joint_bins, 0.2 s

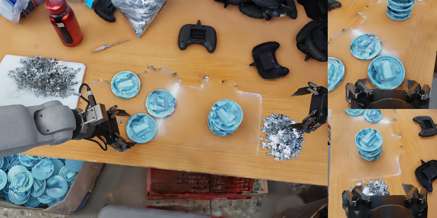R joints 64 18 -103 86 41 -10 -72, 471 -338 126, 9 46 -88, 99 -14 3, 87. L joints 119 40 -59 -119 -83 13 8, 404 87 13, 22 -54 -82, -93 -38 0, 87. Camera 113 -35 1142, 31 3 -95, 11 -99 0

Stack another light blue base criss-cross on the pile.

128 128 128 128 128 128 128 255 131 130 127 129 127 127 126 254
